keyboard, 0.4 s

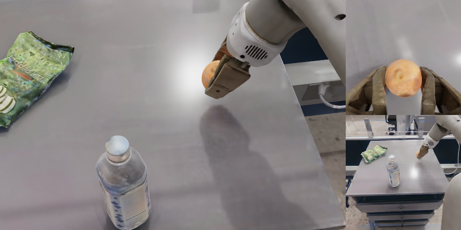R 76 620 530, -42 90 9, 19 -1 98, 49. Camera 681, 0 81 59, 100 0 0

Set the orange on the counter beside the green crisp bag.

> a4 r2 s1 x42
